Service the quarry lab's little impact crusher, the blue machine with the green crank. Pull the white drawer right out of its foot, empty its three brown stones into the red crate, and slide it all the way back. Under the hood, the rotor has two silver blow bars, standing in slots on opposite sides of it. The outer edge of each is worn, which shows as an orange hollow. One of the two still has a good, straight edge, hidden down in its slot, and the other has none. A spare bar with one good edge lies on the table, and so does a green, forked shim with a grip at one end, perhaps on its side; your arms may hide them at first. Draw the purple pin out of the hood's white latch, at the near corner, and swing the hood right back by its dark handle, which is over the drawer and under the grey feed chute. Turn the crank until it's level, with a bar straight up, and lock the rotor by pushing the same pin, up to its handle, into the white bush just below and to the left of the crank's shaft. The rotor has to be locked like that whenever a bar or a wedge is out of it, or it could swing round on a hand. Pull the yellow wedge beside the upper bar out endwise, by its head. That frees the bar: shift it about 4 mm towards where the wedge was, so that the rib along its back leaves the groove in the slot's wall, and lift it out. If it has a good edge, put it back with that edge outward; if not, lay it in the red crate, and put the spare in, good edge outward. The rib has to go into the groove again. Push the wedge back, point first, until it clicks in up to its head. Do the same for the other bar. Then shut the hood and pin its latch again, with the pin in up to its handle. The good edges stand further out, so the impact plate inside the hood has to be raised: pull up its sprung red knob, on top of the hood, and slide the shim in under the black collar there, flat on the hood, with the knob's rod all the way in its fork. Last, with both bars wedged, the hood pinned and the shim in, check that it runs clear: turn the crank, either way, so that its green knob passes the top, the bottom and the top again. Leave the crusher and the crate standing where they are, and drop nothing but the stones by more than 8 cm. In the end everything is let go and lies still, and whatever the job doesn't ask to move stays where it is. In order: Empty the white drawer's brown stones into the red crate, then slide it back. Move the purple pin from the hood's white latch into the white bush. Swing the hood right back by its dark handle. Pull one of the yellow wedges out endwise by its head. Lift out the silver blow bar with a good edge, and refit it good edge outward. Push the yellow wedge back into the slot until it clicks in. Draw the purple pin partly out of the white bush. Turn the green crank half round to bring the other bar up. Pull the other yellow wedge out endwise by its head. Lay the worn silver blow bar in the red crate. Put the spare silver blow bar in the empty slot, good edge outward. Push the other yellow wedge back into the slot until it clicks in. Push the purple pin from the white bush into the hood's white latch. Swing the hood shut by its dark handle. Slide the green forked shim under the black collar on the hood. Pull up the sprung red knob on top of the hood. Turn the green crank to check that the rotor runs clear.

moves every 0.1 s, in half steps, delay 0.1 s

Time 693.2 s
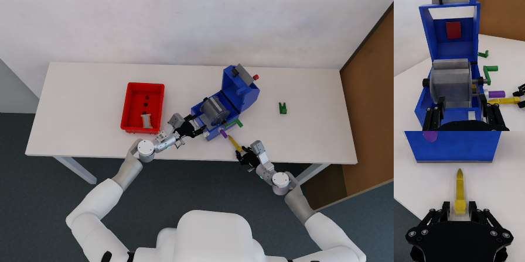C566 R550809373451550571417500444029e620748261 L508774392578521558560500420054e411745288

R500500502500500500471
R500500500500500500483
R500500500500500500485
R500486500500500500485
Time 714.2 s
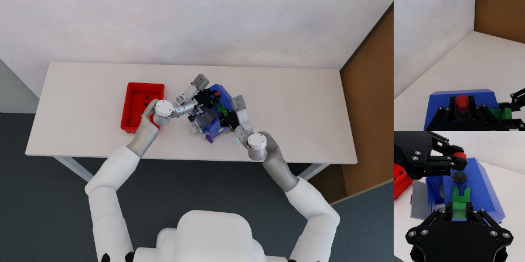C566 R528759395465554577409500459018e605745290 L524750411576538552557500418020e427733311

L500496500
L500496500
L500496500
L500496500
L500496500
L500496500
L500496500
L500496500
R500500502500496500490 L500496500
R498500504500490500490 L500496500
R503500508500488498490 L500496500
R503500510500488498490 L500496500
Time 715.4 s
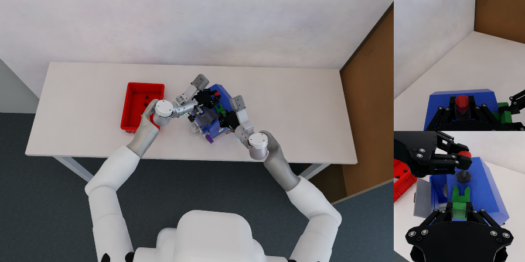C566 R527759395460554574412500453018e606744291 L524750411576538552557500418020e427733311

R498500520502494498490 L500496500
R495500531 L500496500
R487500531 L500496500
R487498531 L500496500
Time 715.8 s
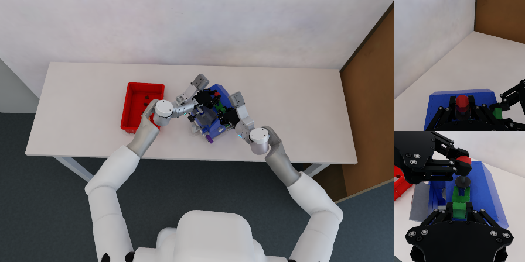C566 R526759400459554574413501451018e606741293 L524750411576538552557500418020e427733311

R490500525 L500496500
R494500519 L500496500
R497500510 L500496500
R500500504 L500496500
